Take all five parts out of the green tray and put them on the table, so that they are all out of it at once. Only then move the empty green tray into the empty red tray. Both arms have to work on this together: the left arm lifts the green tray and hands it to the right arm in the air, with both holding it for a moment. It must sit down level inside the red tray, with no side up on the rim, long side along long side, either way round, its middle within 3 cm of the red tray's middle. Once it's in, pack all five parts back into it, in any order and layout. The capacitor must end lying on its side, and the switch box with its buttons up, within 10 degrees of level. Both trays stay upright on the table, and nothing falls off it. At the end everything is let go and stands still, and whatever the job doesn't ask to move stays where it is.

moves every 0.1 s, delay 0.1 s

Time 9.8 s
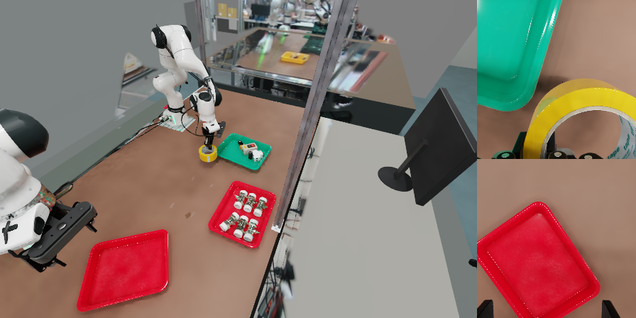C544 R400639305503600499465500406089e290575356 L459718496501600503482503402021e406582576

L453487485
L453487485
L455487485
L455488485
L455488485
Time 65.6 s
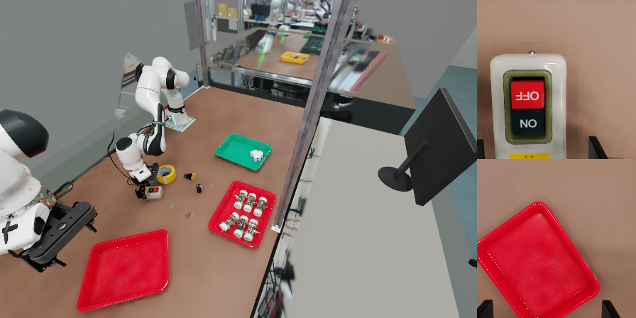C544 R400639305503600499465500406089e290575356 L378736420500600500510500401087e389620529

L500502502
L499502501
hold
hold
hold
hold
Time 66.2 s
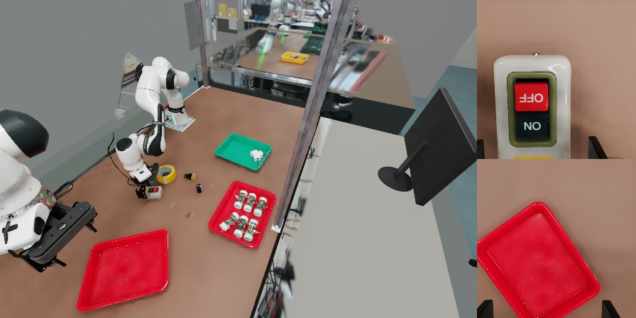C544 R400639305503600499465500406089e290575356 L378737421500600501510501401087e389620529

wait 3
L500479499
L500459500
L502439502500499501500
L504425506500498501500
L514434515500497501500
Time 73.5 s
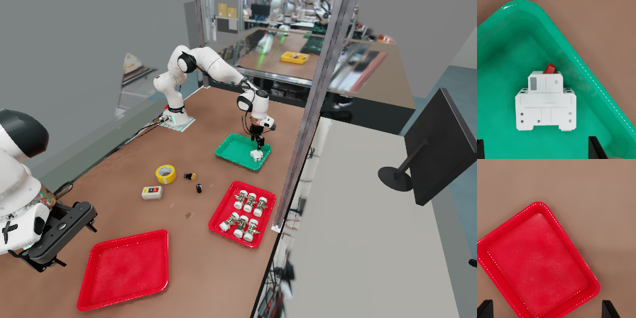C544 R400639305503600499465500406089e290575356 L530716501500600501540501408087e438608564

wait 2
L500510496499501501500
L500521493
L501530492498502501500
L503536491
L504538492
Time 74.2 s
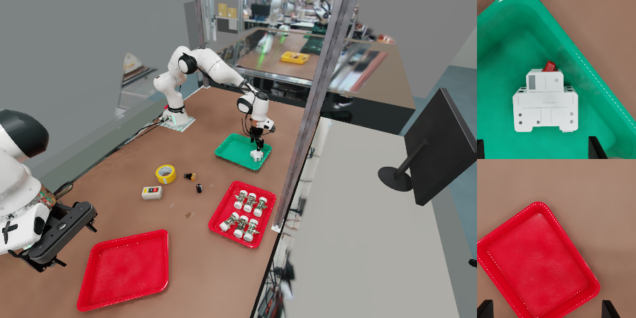C544 R400639305503600499465500406089e290575356 L529721500498600500539501408087e439610564

L505534494
L505524494
L505519495
L504515495
L503514496
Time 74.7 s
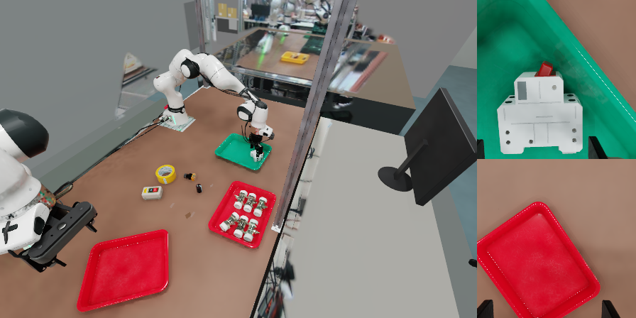C544 R400639305503600499465500406089e290575356 L529732500498600500538501408087e441615562

L503512496
L502511496
L502510497
L501510497
L500511497
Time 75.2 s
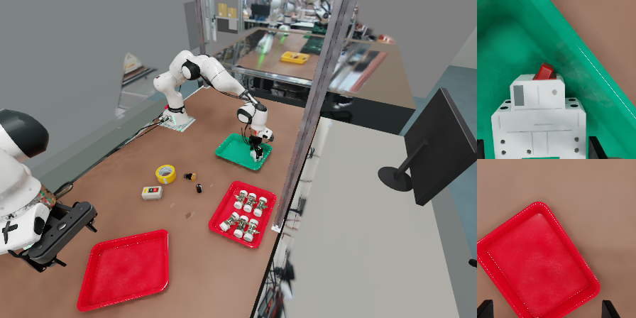C544 R400639305503600499465500406089e290575356 L529736500498600500538501408087e442617561

L500510498
L500507498
L500504497
L500502497
L500501497
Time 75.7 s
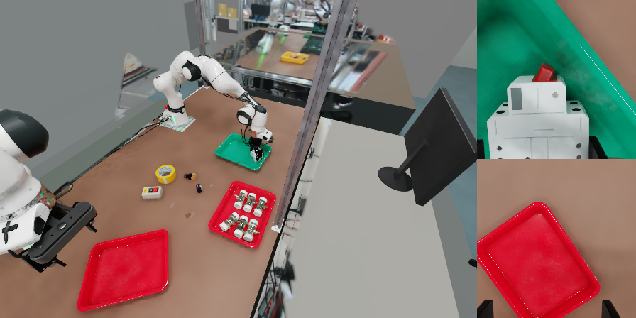C544 R400639305503600499465500406089e290575356 L529738500498600500538501408087e443618561

L500502498
hold
L500502501500500500460
L499501501500500500460
L499500501500500500460
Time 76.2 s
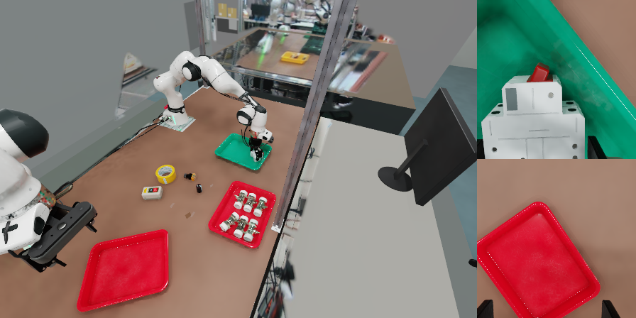C544 R400639305503600499465500406089e290575356 L530739499498600499538499408082e443618561

L499500501500500500460
L499500500500500500460
L499500500500500500460
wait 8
L499480500
L499460500
L490443495
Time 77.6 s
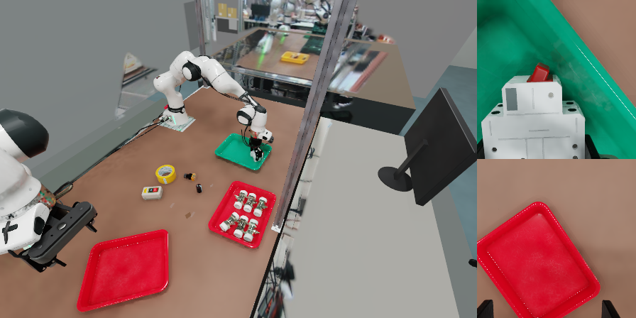C544 R400639305503600499465500406089e290575356 L530738499498600498538499408078e442617561

L481429491
L468440486
L459456483
L455474482503498501490
L454486481503498501490
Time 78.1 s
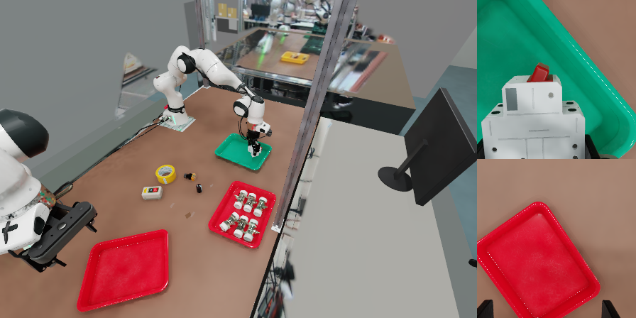C544 R400639305503600499465500406089e290575356 L522721492498600496536497407078e437608563

L456490481503497500490
L460490481502497499490
L462488480502497498490
L462486480502497498490
L464485481502497498490
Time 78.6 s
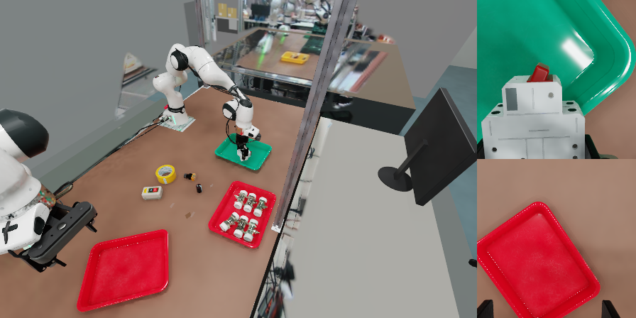C544 R400639305503600499465500406089e290575356 L507722483496600497536499407078e431604560

L464485481502497498490
L464485480502497498490
L465486480502497497490
L465486480502498497490
L465486480502498497490
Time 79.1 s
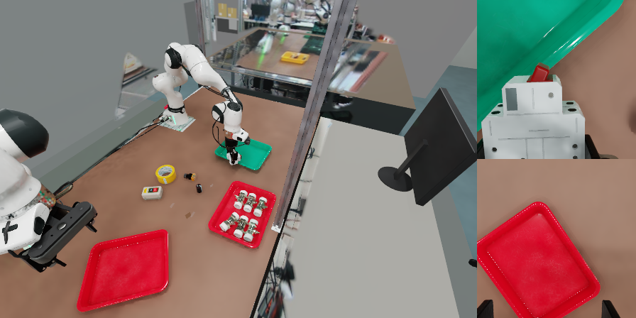C544 R400639305503600499465500406089e290575356 L489721473496600497536499407078e424601557

L466486481502498497490
L467486480502498497490
L467487480502498496490
L468487480502498496490
L468487480502498496490
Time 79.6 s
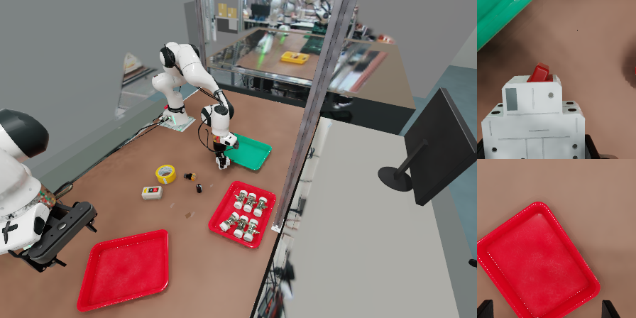C544 R400639305503600499465500406089e290575356 L474720463495600497536499407078e419600554

L468486479502498496490
L469486479502497496490
L469486479502497496490
L470486478502498496490
L471487477502498495490
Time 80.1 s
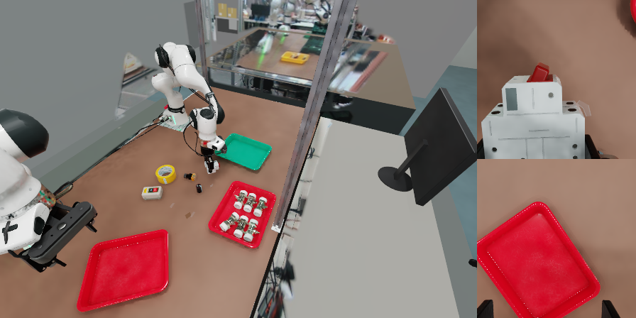C544 R400639305503600499465500406089e290575356 L458720454494600497537500407078e414599551

L471486476502498495490
L471486474502498495490
L472486472501498496490
L472488471502498496490
L473489471502498496490
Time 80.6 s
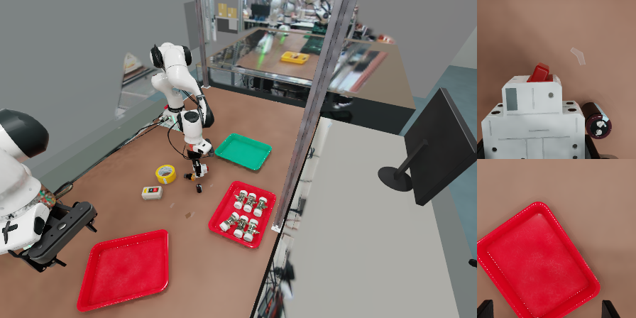C544 R400639305503600499465500406089e290575356 L442719445495600497536499407078e409600548

L473491471502498496490
L473493469502498496490
L472494468503498496490
L473495468503497496490
L472497467503497496490
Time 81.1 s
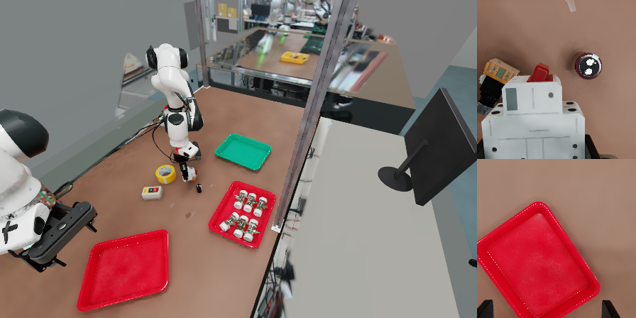C544 R400639305503600499465500406089e290575356 L429717437495600497536499407078e404601545

L472499466502498496490
L473501467502498496490
L478512470502498496490
L483523473502497496490
L488529476502497496490
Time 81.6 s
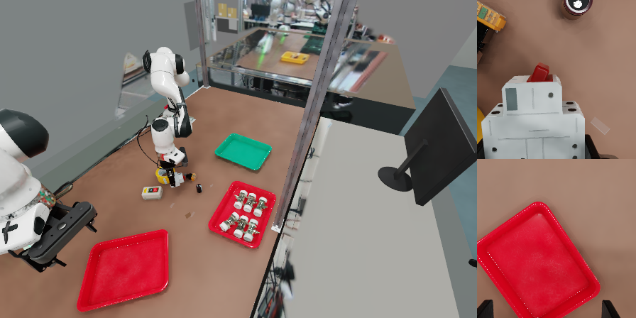C544 R400639305503600499465500406089e290575356 L413719427495600497536499407078e400607539

L497532481502497496490
L504529483501498496490
L509524485500498496490
L511513487500498495490
L511509489500498495490
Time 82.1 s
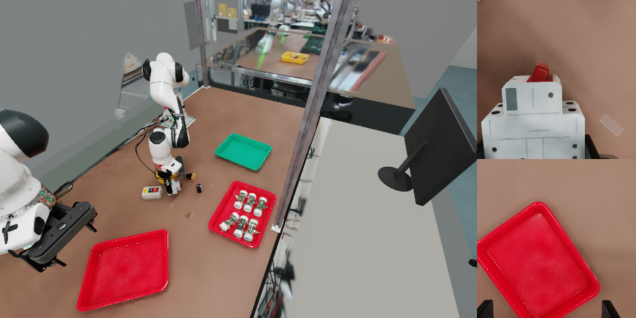C544 R400639305503600499465500406089e290575356 L408732425494600499537501407078e399614534

L510505490500498495490
L510505491500498495490
L510505492500498495490
L510506492500498495490
L510506493501498495490
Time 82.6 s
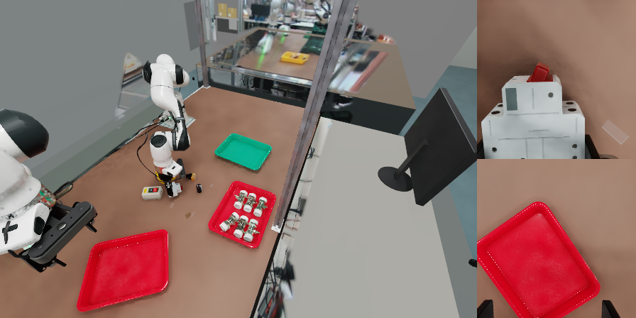C544 R400639305503600499465500406089e290575356 L408736424494600499537501407078e399617532

L510507493501498495490
L510504493500498495490
L511501491500498495490
L511499492500498495490
L511497492500498495490
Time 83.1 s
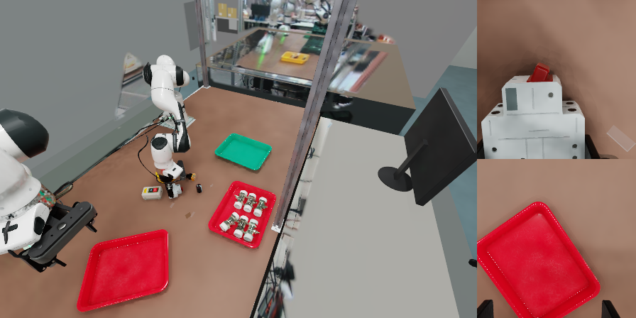C544 R400639305503600499465500406089e290575356 L408739425494600499537501407078e399618532

L511496492500498495490
L511496492501498495514
L509497493501499496512
L505498495501499497512
L502500498501500498507
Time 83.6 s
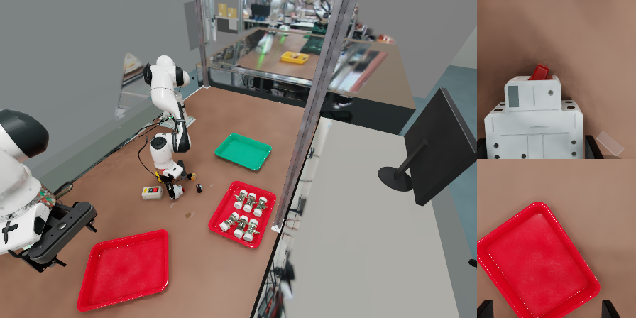C544 R400639305503600499465500406089e290575356 L410738423497600498538499407085e399619531

L500503501
L499504502
L500503503
L500502502
hold
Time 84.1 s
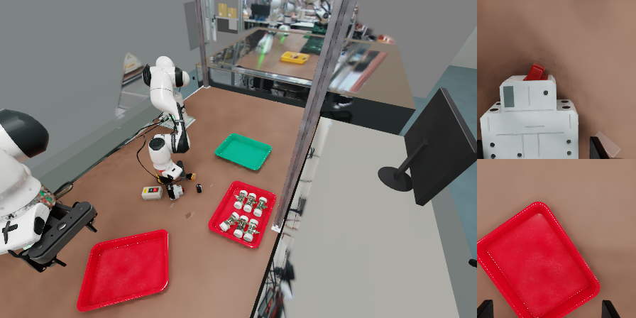C544 R400639305503600499465500406089e290575356 L410739422499600499538499407089e399620531

hold
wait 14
L500479501
L500459501
L501440503498502499500
L502428505496505499500
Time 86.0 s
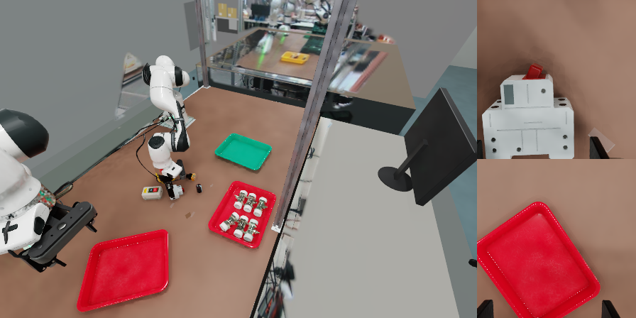C544 R400639305503600499465500406089e290575356 L411734422499600498538498407089e398617532

L512434520494508498495
L522445535492511498495
L530468546493510498493
L534485551493509499500
L531497550494508499500
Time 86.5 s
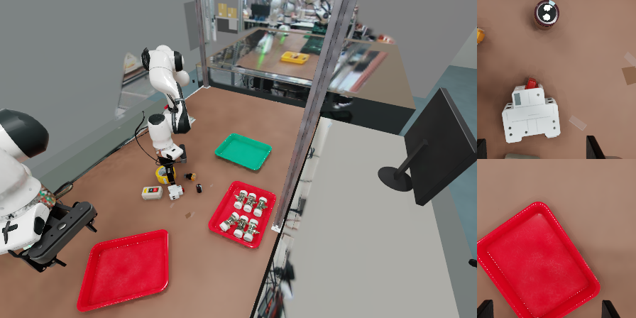C544 R400639305503600499465500406089e290575356 L418712426503599489529489405083e399602543

L527501547494508500500
L525501544494507500500
L523499540494507501500
L524497540493506501500
L525496540493506501500
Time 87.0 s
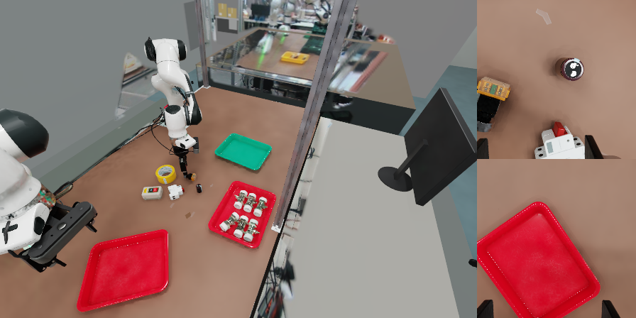C544 R400639305503600499465500406089e290575356 L431712440504599483521483404082e402593553

L525496539493506501500
L526496539493506501494
L527496539493506501494
L527495538493505501494
L527495538492505501500
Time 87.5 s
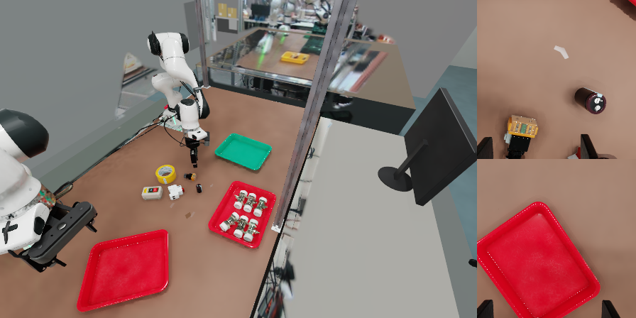C544 R400639305503600499465500406089e290575356 L444713454503597475512475404076e405587563

L528495538492505501500
L527495537492506500500
L529495537493505500500
L529495537493505500500
L529494535493505500500
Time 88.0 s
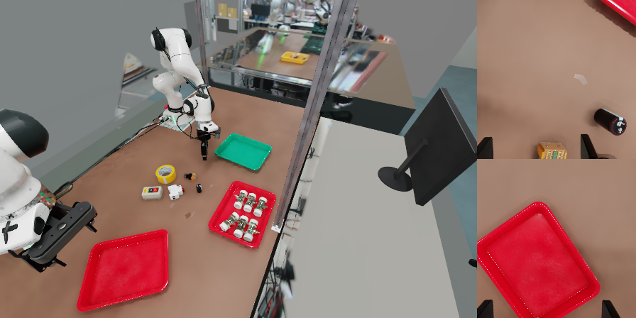C544 R400639305503600499465500406089e290575356 L454713466500595468506468405075e407584570

L529494535492505500493
L530494536492505499493
L529495535493505499494
L530495536493505500500
L529495535493505500500
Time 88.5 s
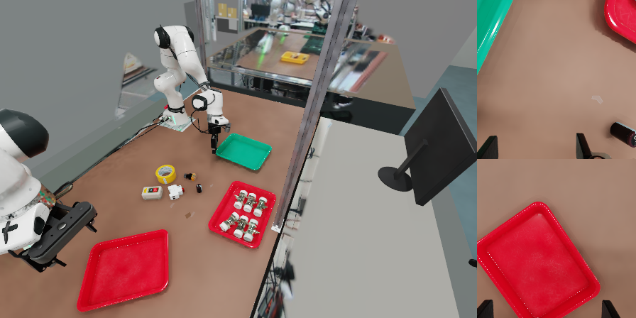C544 R400639305503600499465500406089e290575356 L467713480498592461499461408069e410582577

L528494534493505501500
L528494533493505501496
L528493533492505501500
L528492531492505501500
L530492530491505501500
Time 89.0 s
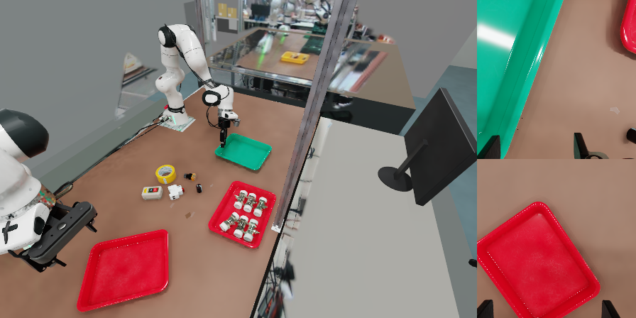C544 R400639305503600499465500406089e290575356 L480713495494589455492455411065e414582583

L532491529491505501500
L533491528491505501500
L535493527491505502495
L536494527491505502495
L537497525490505502500
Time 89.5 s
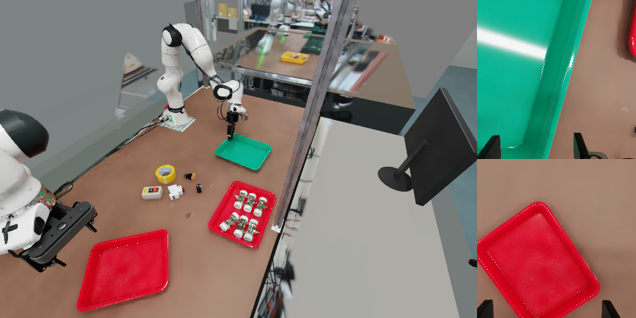C544 R400639305503600499465500406089e290575356 L490711509489586450485449415062e417582588

L539499524490505502500
L541502524490505502500
L541503524490505502500
L542503525491505502500
L542504527491506502500
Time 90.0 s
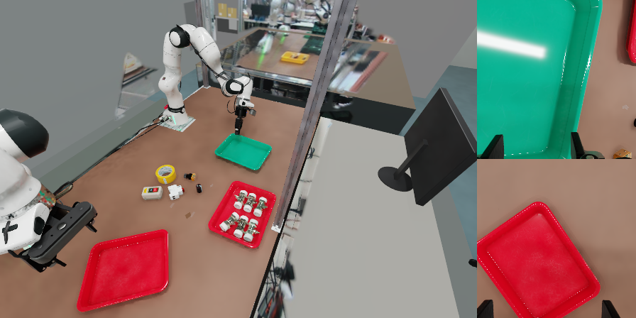C544 R400639305503600499465500406089e290575356 L500710520485582444482442421060e422584592

L541504527492506501500
L542504528492507501494
L542504529492507502494
L542504529492507502494
L543505530492507502500
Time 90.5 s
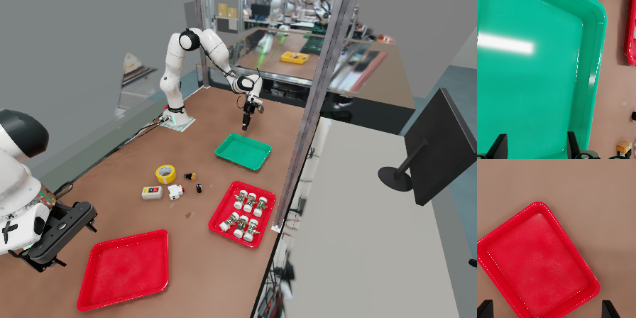C544 R400639305503600499465500406089e290575356 L512710532479576439478435427054e432589597

L544506530492507502500
L543506529492507501500
L542515527491508502495
L539522523490509502495
L536527519490509503495
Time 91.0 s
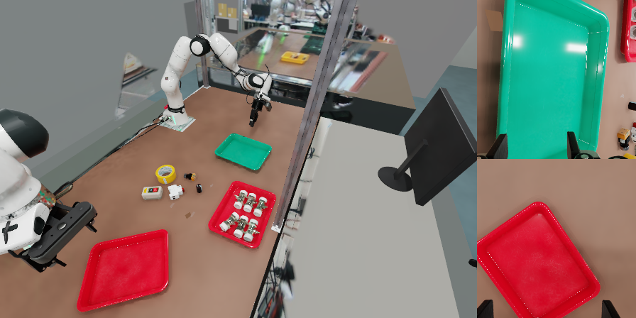C544 R400639305503600499465500406089e290575356 L525710546471570435475429435051e443600604

L528523511492506502500
L520524501494505501500
L512522495495505500500
L506519492496505500500
L504517491496504499500
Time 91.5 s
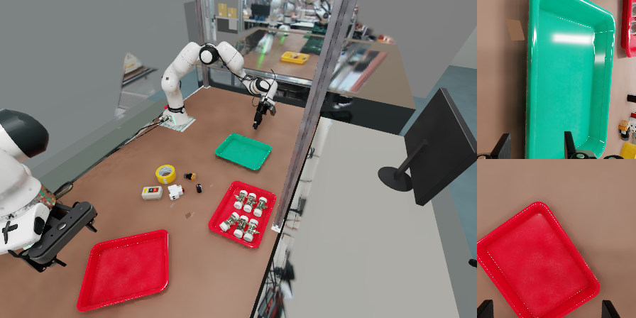C544 R400639305503600499465500406089e290575356 L531718550464564432474423441049e453613607

L504515492496504499500
L504514492496503499500
L505513493497503499500
L505513493497503499500
L504513493497503499500
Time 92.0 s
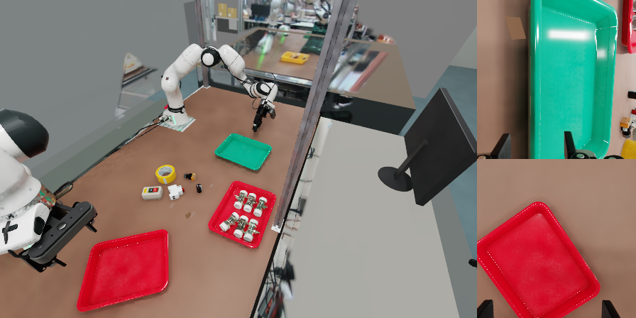C544 R400639305503600499465500406089e290575356 L530722548462563432473422444049e455617607

L504512494497503499500
L505509495497502499500
L505507496498502499500
L506505497
L505504497
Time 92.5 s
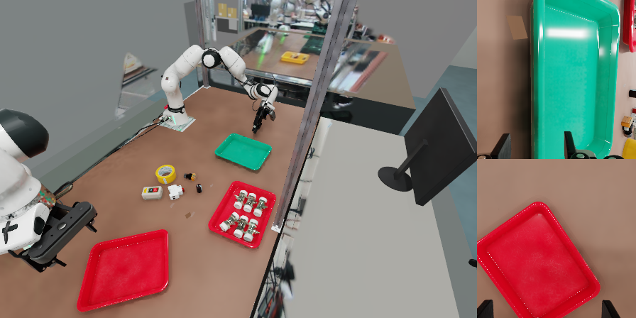C544 R400639305503600499465500406089e290575356 L530725547461562432472421445049e456619607

L505504497
L504504497
L503504498
L502503499
hold
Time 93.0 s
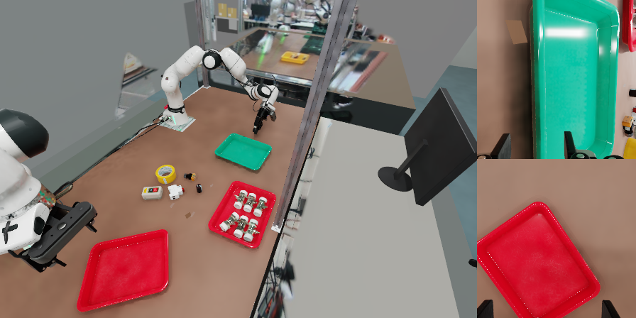C544 R400639305503600499465500406089e290575356 L531725547461561431471421446049e457620606

hold
L499498500
L499498500
L499498500
L499498500
L499499501
L499499501
L499499501
L499499501
L496505493
L493512485
L490519478500500500494
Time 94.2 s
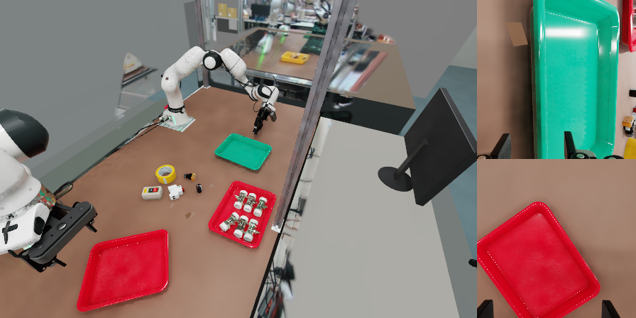C544 R400639305503600499465500406089e290575356 L531726546461561431471421447049e458622606

L489524475500500500494
L492521480500499500495
L494520483500499499495
L496517486499498499495
L496515488499498499495
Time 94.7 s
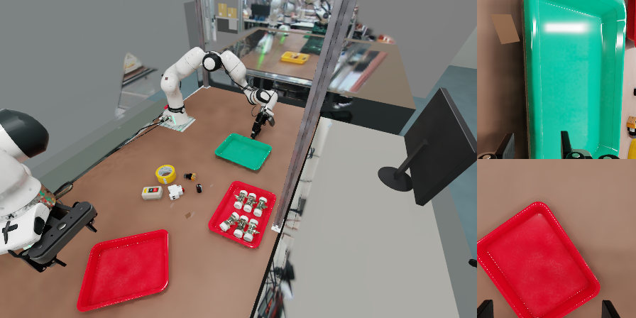C544 R400639305503600499465500406089e290575356 L528731539459561433470421446041e458623603

L497512490
L499509492
L501506494499497499500
L502505496499497499500
L502505496498497499500
